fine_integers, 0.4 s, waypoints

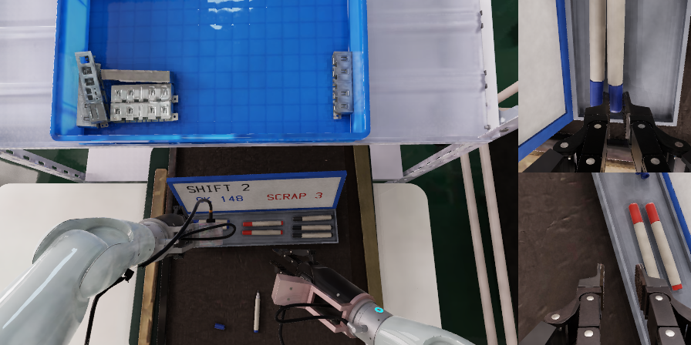R 427 19 119, 33 58 -74, 94 -19 27, 23. L 485 229 78, 15 -4 -99, -99 -8 -15, 10. Camera 452 25 871, 22 6 -97, 5 -100 -5
42719,1889,11940,-20315,-18355,-10017,2328,48533,22907,7827,-22410,20851,-2209,958

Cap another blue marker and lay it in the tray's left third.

43143,1953,12314,-20333,-18289,-10164,2378,47863,23046,7625,-22440,20926,-2044,0
